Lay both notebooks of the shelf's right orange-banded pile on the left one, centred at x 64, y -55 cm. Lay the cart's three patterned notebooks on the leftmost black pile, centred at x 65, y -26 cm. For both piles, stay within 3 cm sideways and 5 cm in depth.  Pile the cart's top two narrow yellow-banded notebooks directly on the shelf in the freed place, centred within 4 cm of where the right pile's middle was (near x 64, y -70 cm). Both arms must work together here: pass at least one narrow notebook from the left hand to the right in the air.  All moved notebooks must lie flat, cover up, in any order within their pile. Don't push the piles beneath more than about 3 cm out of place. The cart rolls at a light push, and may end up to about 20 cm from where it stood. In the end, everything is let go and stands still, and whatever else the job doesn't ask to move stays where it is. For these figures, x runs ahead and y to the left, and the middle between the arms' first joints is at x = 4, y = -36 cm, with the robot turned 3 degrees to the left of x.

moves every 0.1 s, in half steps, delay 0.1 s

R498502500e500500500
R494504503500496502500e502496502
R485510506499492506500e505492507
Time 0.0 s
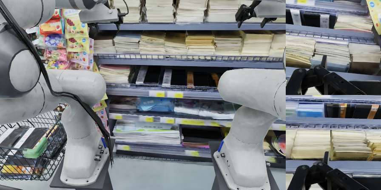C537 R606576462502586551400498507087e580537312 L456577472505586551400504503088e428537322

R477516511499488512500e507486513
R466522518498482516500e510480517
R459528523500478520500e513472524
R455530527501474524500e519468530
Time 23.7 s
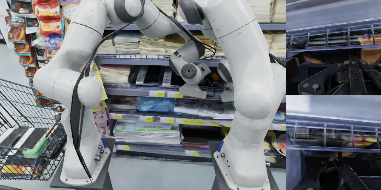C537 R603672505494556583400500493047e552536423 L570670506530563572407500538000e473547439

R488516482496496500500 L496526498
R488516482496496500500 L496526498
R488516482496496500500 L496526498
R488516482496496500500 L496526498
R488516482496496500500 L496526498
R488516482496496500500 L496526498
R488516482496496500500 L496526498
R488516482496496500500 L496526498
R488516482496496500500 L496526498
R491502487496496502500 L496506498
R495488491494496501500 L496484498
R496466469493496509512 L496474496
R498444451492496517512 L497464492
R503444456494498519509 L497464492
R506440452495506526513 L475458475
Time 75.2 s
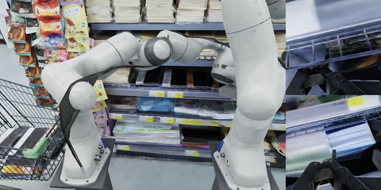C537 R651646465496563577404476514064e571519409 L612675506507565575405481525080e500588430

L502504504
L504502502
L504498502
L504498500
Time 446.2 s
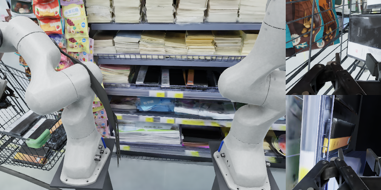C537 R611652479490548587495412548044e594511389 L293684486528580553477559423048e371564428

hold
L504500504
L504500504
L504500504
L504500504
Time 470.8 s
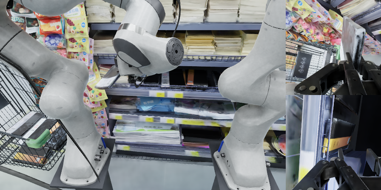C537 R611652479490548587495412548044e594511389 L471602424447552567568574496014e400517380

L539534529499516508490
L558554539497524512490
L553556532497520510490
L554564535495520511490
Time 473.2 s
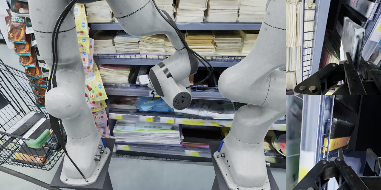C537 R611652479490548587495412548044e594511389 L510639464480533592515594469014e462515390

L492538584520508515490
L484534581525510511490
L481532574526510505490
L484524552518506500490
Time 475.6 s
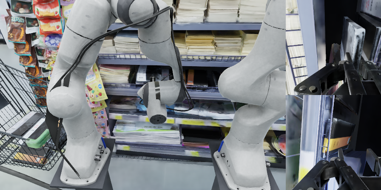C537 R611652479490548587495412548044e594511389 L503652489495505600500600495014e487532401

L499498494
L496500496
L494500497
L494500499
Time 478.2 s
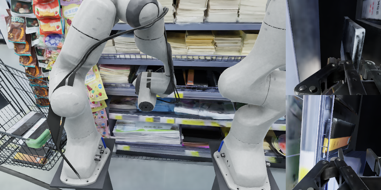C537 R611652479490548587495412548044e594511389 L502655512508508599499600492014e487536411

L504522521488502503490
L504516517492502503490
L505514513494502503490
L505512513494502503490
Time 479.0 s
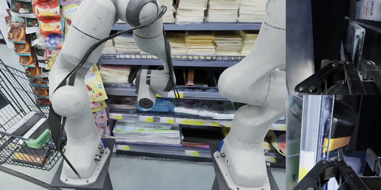C537 R611652479490548587495412548044e594511389 L502658514508514599500599486014e486536413

hold
L502502498
L502502496
L502502496
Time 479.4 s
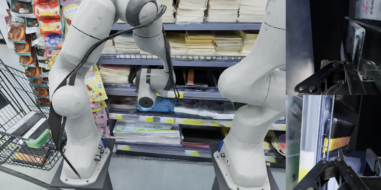C537 R611652479490548587495412548044e594511389 L502659515508515599498599485014e485536413

L502502496
L502502496
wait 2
L500496496498500500514
L500494496496500500507
L501496492492500499510
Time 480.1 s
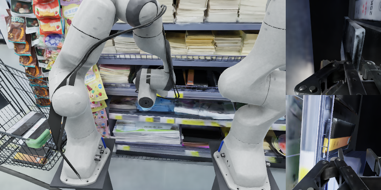C537 R611652479490548587495412548044e594511389 L502659515508515599498599485018e485536413

L499500488488500501500
L500502486482500500500
L498502486478500501500
L493502487474498501500
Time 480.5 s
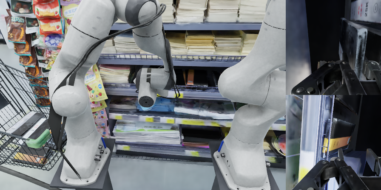C537 R611652479490548587495412548044e594511389 L503661514509520598497598480024e484535413

L489500489474498501500
L487500488476498501505
L488500486476498499505
L488500482482500500500
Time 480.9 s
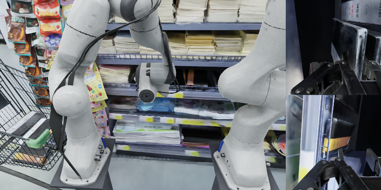C537 R611652479490548587495412548044e594511389 L503662512508530595496595470027e481532413

L490500479486500500500
L489494471490500499500
L487490460492500499500
L486490462494498499500
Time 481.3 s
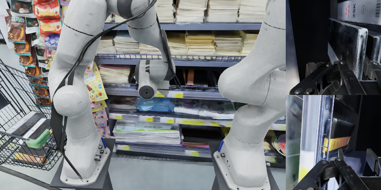C537 R611652479490548587495412548044e594511389 L503663511508535593496594465029e478530413

L486476448494500499507
L487464436496498500507
L487464442496498500505
L487468454
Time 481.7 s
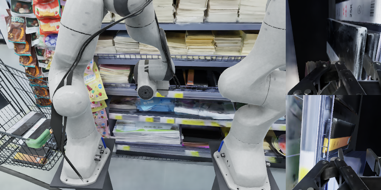C537 R611652479490548587495412548044e594511389 L503662507508537593495593464036e476528411

L486476468
L482484478
L482492482
L488494484
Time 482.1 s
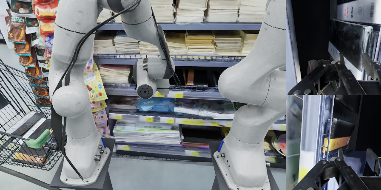C537 R611652479490548587495412548044e594511389 L502659504509537592496593463036e473525409

L493496489
L499496494
hold
hold
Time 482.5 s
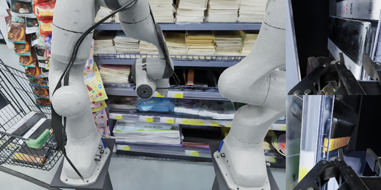C537 R611652479490548587495412548044e594511389 L501658502508538592496593462036e471523408

L502502504
L500502504
L500502504
L500502504
L500502504
L500502504
L500502504
L500502504
L502476464500498500506
L505452424498496500506
L499422389494492499509
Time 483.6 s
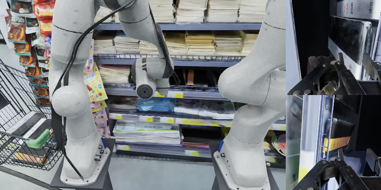C537 R611652479490548587495412548044e594511389 L501657501506538592497593462040e470522407

L495398369492490499505
L480378367488484499509
L475398402490488497500
L465394407488484497500
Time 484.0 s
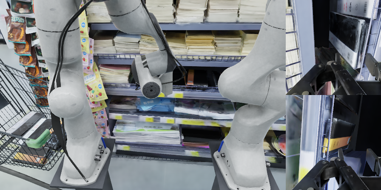C537 R611652479490548587495412548044e594511389 L502649487500541591498591459047e460516399

L457392404486480498500
L452384392484476500500
L458374382482476500507
L456368380482476498507
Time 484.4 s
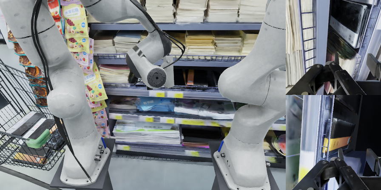C537 R611652479490548587495412548044e594511389 L496634472486548586504588452052e435510389

L454368382482476498509
L453370384482476498500
L453374386482476498508
L455376388482476498500
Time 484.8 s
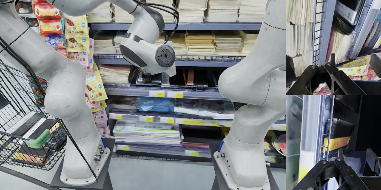C537 R611652479490548587495412548044e594511389 L489616455472556578511582444063e410513382

L460376393484474498507
L466372395484474498500
L482404429490482497500e462518514
L499438462494490497500e484508516
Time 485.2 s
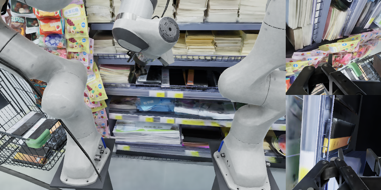C537 R611652479490548587495412548044e594511389 L481600438462563567519577439070e395519381

L506468487
L506486497
L508488503
L510488503
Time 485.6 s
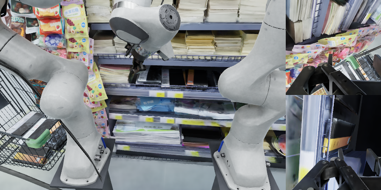C537 R611652479490548587495412548044e594511389 L480596434461565565521575437070e393520382

L510488503
L510490503
L508494503
L504496502
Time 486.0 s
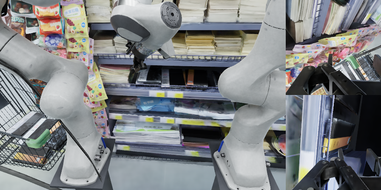C537 R611652479490548587495412548044e594511389 L481595435461565565522575437070e393520382

hold
hold
L496502502502498498500e496502498
L489506507501490494500e495504493
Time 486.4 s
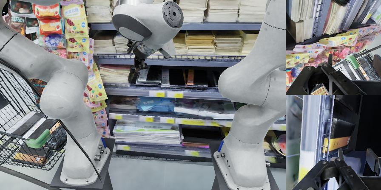C537 R611652479490548587495412548044e594511389 L482594435460565565521575438070e394519382

L477512511501480490500e494504485
L460522517500466484500e493504475
L443530521497450477500e493506461
L427540524495436473500e492508449
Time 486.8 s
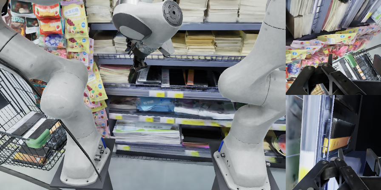C537 R611652479490548587495412548044e594511389 L479595436457566561530574440070e394519381

L415548522498422468500e493508437
L409552517499412462500e497510427
L404558513503400458500e499512419
L403562507505390456500e502514412
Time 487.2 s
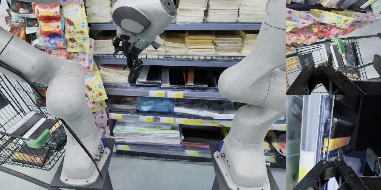C537 R611652479490548587495412548044e594511389 L467600440445573541559568457070e395520374

L400564498509380455500e509516406
L402564490513372455500e514520399
L405562483517362456500e523522394
L412558477519354458500e533524391
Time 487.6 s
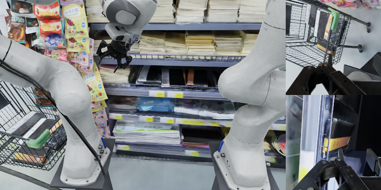C537 R611652479490548587495412548044e594511389 L451608440444583508583556505070e399520364

L418556474521346460500e543524390
L426550475522340464500e555524392
L434546476524336469500e569524395
L442540479521332472500e580526401
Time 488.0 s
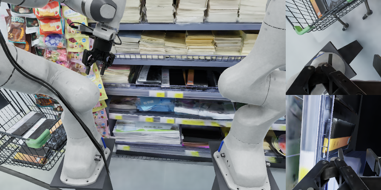C537 R611652479490548587495412548044e594511389 L438614437465591477561540568070e406521351

L448534482519330476500e591526408
L451528488517330478500e600526417
L452522494514330482500e607526426
L454518501512332481500e614526437
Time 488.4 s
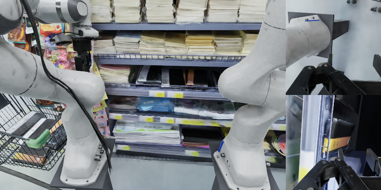C537 R611652479490548587495412548044e594511389 L429617434500594467491533594070e419523341

L451512504508336483500e617526447
L449508508506342481500e620526458
L446502510504348480500e618526470
L444500512504356480500e617526478
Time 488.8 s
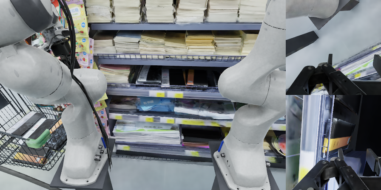C537 R611652479490548587495412548044e594511389 L420617434532593481428537559070e434524336

L443498509504364480500e615526485
L443496509504374482500e608526493
L445494508504384482500e601526498
L447494506504398482500e590524503
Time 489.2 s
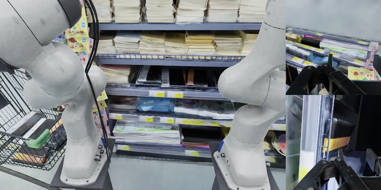C537 R611652479490548587495412548044e594511389 L411615434547588506412546503070e448526336

L453494505504412484500e578522505
L459496505503426488500e568520506
L467500506505442493500e556518505
L477502507504458496500e544518499
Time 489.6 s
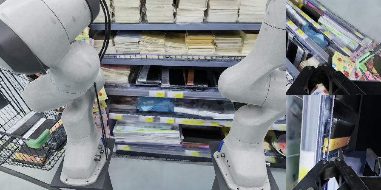C537 R611652479490548587495412548044e594511389 L404613434549584523421554470070e456527338

L487506509506472499500e533516496
L495506509506482503500
L497508510506488503500
L497508510505490505500
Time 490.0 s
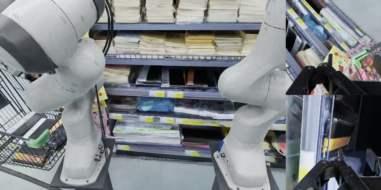C537 R611652479490548587495412548044e594511389 L401613433548583529428556459070e459527339

L497508510505490505500
L499506506505492505500
L502504502504494502500
hold
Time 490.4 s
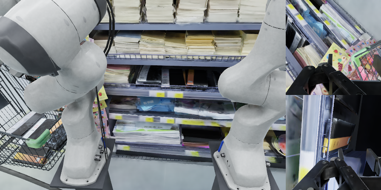C537 R611652479490548587495412548044e594511389 L401614434546583533429556457070e460528339

hold
hold
hold
L475520507496500502518
